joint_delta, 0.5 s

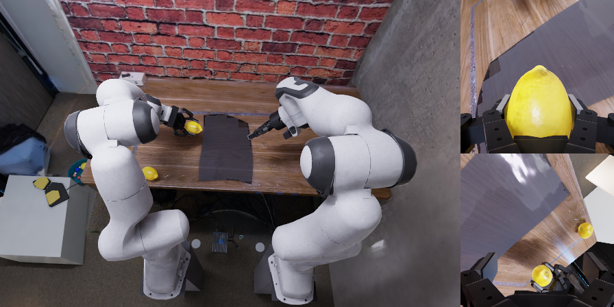R joints 5 0 -3 -136 55 119 53, 469 -86 219, -5 72 -70, -74 44 51, 85. L joints 17 24 -7 -120 -59 119 126, 563 193 126, 8 -78 -62, -86 27 -44, 52. Camera -187 6 1096, 53 1 -85, 3 -100 1

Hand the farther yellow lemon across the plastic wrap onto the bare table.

R515590509534670506503500 L478468442442441520677461
